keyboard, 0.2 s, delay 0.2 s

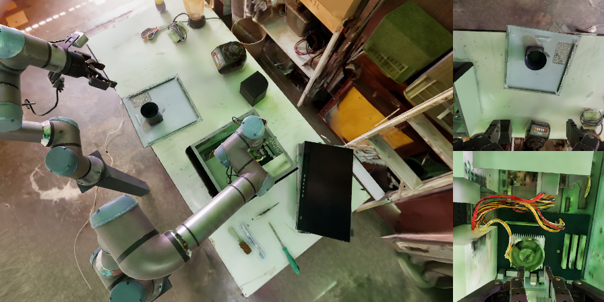R 129 988 311, 15 98 9, -58 1 81, 28. L -426 717 496, 40 87 28, -59 1 81, 87. Camera 1158, 0 96 28, 100 0 0

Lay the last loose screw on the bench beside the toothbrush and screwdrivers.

R> a3 f7 w4 x1
